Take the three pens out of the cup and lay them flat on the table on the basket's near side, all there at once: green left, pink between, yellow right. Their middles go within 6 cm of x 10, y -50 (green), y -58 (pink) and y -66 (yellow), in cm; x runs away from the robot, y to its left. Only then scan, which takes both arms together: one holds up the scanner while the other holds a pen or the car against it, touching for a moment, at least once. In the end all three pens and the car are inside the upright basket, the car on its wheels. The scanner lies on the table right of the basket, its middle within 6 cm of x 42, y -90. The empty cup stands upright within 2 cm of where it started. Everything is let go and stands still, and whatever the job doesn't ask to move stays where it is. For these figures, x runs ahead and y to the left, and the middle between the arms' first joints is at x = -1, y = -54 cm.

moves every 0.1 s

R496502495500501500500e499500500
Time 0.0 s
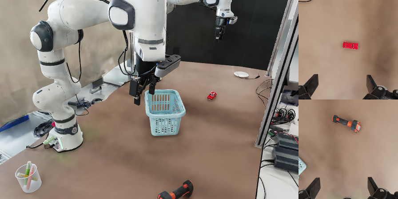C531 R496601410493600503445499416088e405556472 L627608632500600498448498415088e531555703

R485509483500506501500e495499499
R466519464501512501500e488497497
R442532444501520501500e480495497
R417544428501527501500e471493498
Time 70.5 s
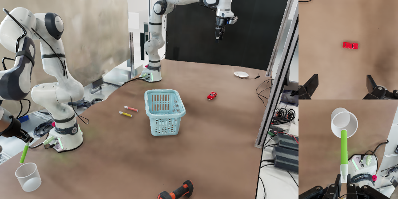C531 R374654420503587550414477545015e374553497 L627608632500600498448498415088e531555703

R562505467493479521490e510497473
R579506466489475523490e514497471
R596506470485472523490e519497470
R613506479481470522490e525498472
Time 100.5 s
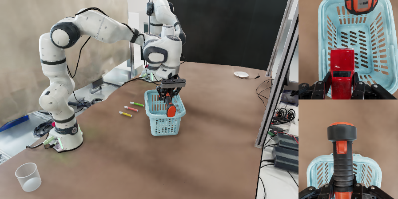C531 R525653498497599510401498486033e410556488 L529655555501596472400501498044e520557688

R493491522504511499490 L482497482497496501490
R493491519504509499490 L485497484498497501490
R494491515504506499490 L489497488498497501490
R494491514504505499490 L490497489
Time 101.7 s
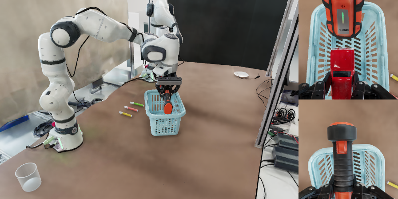C531 R524653505499599511400499500033e408556489 L522655549502595470400500493044e520558684

R494491506503501499490 L497496496
R494491506503501499490 L497496496
R494491506503501499490 L498497496
R494491506503500499490 L498497497
R495492505503500499490 L498498497
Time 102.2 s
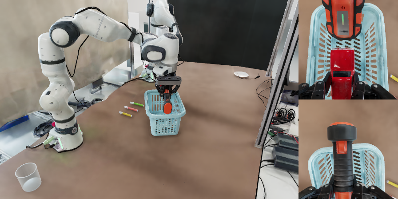C531 R524652505499599511400499500033e408556489 L522655549502595470400500493044e520558684

R495493505 L498498497
R496494504 L498498498
R496495504 L498498498
R497495504 L498498498
R497495504 L498498498
R497495504 L498498498
R497494504 L499498498
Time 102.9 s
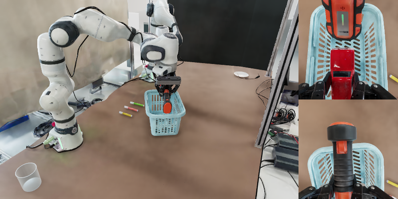C531 R524652506499599512400499500033e407556489 L522654549502595470400500493044e520559684

R497494504 L500498498
R497495503
R497496502
R497497502
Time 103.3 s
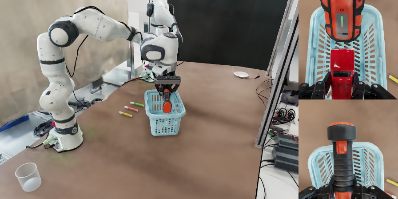C531 R523651506500599512400500501033e407556489 L521654549502595469400500493044e520559684

R498497502
R498496502
R498496501
R499497501
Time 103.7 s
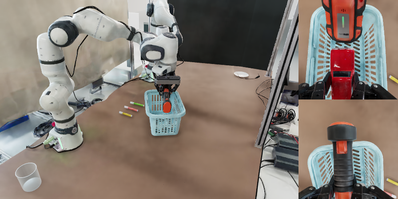C531 R523651506500599513400500501033e406555489 L522654548502595469400500493044e521559684

R499498501
R499498501
R499498501
R499498501 L500500497
R499498500 L500500494
R499498500 L500500493
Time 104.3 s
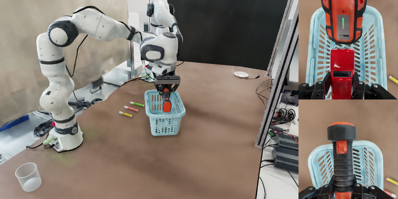C531 R523651507500599514400500501033e406555489 L522654548502595469400499493044e521559683

L500501492
L500501491
L500501492
L500501491
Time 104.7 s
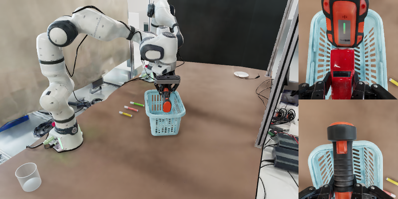C531 R523650507500599514400500500033e406555489 L522654545502595468400499493044e522560681

L499501491
L499501492
L498501492
L498501493
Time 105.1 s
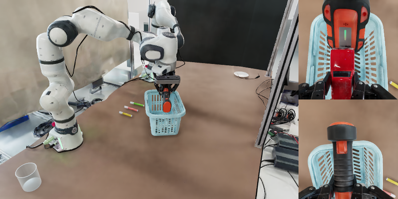C531 R523650506500599514400500500033e406555489 L523654542501595468400499493044e523561679

L498500493
L499500492
R500500503 L499500490
R500500504 L499500490
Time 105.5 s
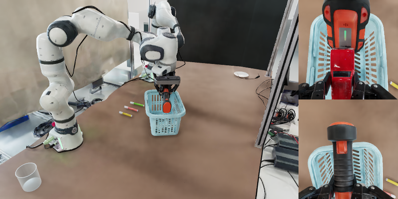C531 R523651505500599514400500500033e406555489 L523654541502595469400499493044e524562678

R500499504 L500500500
R500499505 L500500500
R500499505
R500499505
R500499505
R500499505
R500499505
R500499505
R500499505
R494499494499500500490 L500503503502500500490
R488498483 L499505505505500500490
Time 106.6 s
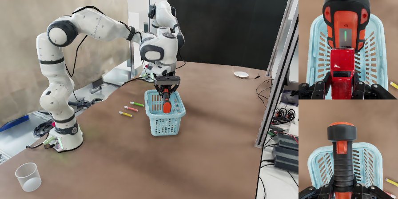C531 R523651505500599514400500500033e405555489 L523654541502595469400499493044e524562677

R481498470497500500490 L499507506506500500490
R475498458496500500490 L499508507507500500490
R472498450495500500490 L498508506507500500490
R471499445494500500490 L498507506507500500490
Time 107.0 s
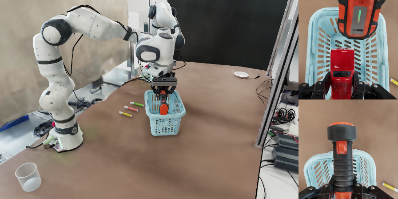C531 R517650498500599512400500500033e400554488 L523656543501597474400499493044e524563676

R470499444493500500490 L498506506507500500490
R469499444493500500490 L498506506507500500490
R475500455494500500490 L499505505506500500490
R475501456494500500490 L499505505506500500490
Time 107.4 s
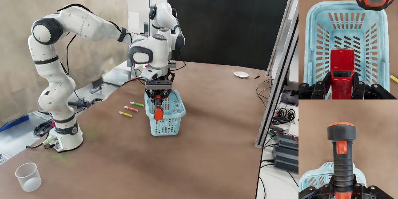C531 R510649485500600509400500500033e393553487 L523658544500598479400499493044e525564675

R475503454494500500490 L499505506506500500490
R473505449494500500490 L498506507507500499490
R478504456494500500490 L498504506506500499490
R480513458494500499490 L498505506506500499490
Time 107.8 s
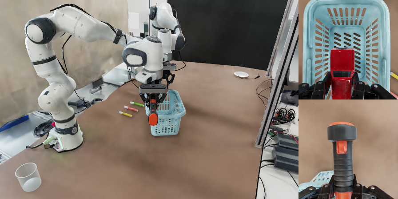C531 R504650475499600506400499501033e389552487 L522659545500599483400499492044e525565673

R483522461494500499490 L499505506506500499490
R482532460494499499490 L500506506506500499490
R486527467495499499490 L500504505505500499490
R490532473496500499490 L499505505506500499490
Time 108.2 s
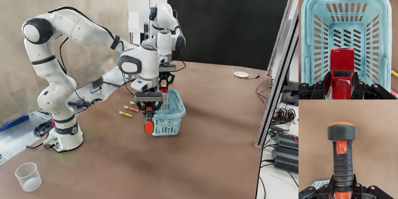C531 R499658467499600503400499501033e387552486 L522661546500599486400499492044e526566672

R495536480496500499490 L499505506506500499490
R497544483496499499490 L499505506506500499490
R499539484497499500490 L499504505505500499490
R500542485497499501490 L499505505505500499490
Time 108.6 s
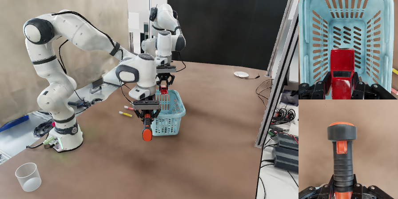C531 R497668466500600502400500501033e390552486 L522662547500599490400499492044e526567671

R502544485 L499505506505500499490
R504549486 L499506506506500499490
R504541486 L499505505505500499490
R503544487 L499506505505500499490
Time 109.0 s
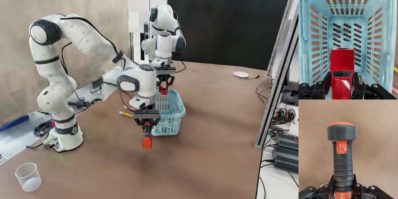C531 R497680466500600502400500501033e396553484 L522664548499600493400499491044e526568669

R504545487 L499507505505500499490
R503545487 L499508506506500499490
R503547488 L499517506506500499490
R503548489 L499527506506501499490
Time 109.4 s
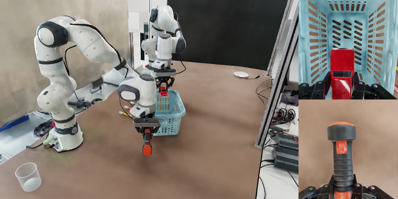C531 R497692465500600502400500501033e404555483 L522667549499600497400499491044e527569667

R503539489 L499538505505501499490
R503531490 L499546504504501499490
R503522490 L498547502
R503515490 L498549501
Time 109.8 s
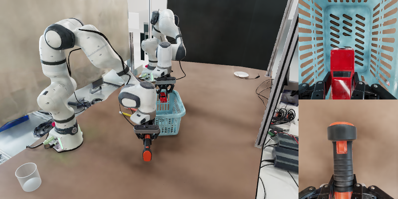C531 R497701465499600501400499501033e410557482 L522679549499600500400499491044e529573663

R503512490 L498550503
R503511491 L499550504
R503509491 L499536505
R502510491 L499536505
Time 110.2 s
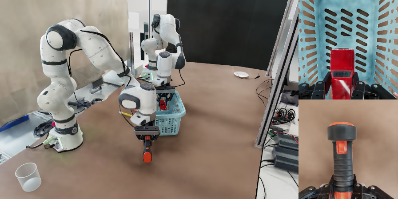C531 R497702465499600501400499501033e412557482 L522693549499600501400499491044e530578658

R502511491 L499538504
R502511491 L499535505
R502513491 L499537505
R502514491 L499537505
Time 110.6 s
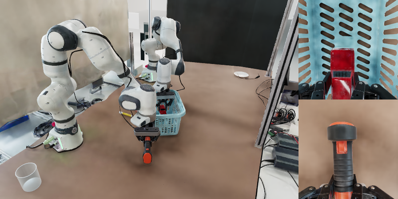C531 R497704465500600501400500501033e413558481 L522703549499600501400499491044e531582655

R502515491 L499531505
R502515491 L499526505
R502513492 L500520505
R502510492 L500517504
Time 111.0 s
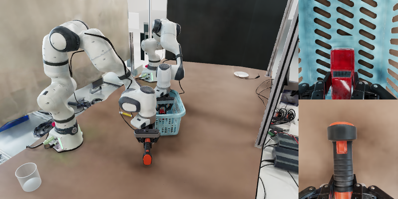C531 R497707465499600501400499501033e415559481 L521711549499600501400499491044e532586652

R502507492 L500515504
R502505492 L500516504
R503505492 L500512504
R502504492 L500508504
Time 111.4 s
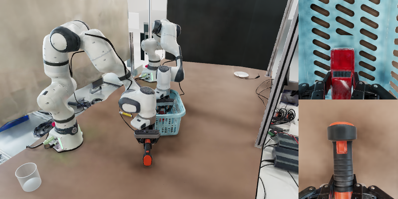C531 R497707464500600501400500501033e415559481 L521714549499600501400499491044e532587651

R502504494499499500537 L500507504500500499519
R502503496499499500537 L500507504500500499519
R502502497499499500537 L500507504500500499519
R502502498500500500529 L500506504500501499512
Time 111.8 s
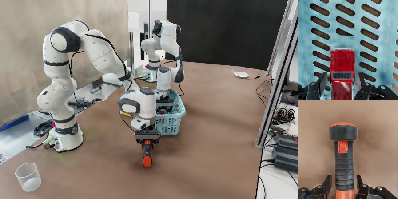C531 R498708463500600500400500500055e416559480 L522715549499600500400499491061e532588651

R501502497500500500519 L500503504
R501502497500500500510 L500500504
R501502498 L500499504
R500503498 L500498504
R500503499 L500498504
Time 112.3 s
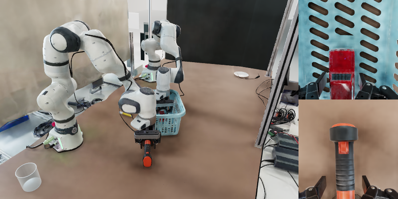C531 R498708463501600500400501501070e416559480 L521717549499600500400499492063e531588651

R500503498 L500498504
R500503498 L501497503
R500503498 L501497503
R500503499 L502496503
R500490499 L501484502
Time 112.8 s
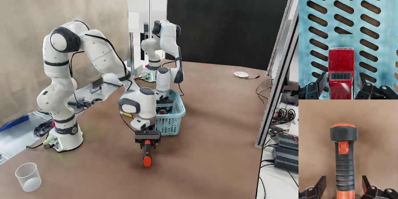C531 R498708463501600500400501501070e415559480 L521717549500600500400500492063e531588651

R500478499 L501472502
R500456499500496501500 L501452502
R498438499500493501500 L500436505
R496425499500485501500 L498423508
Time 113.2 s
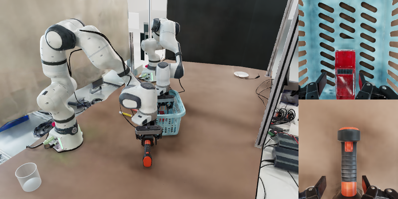C531 R500698463501600500400501496070e409557482 L522705547502600498400502492063e530583654

R494420499500479501500 L496416510503500502500
R492421500500476501500 L496414511503500503500
R492425500499474502500 L496415510503501504500
R492435500499476502500 L497416509503501504500
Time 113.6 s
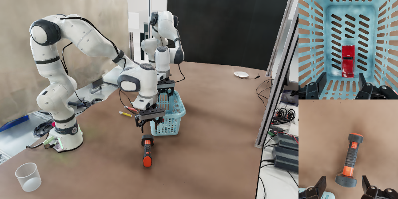C531 R499675463502600500404502473070e395553485 L523681548504600498401504490063e527573663

R493443500499478502500 L497418507503502504500
R494459499500484502500 L501429510502502505500
R495471499500488502500 L504439513502502505500
R495480498500491502500 L508448516503503505500
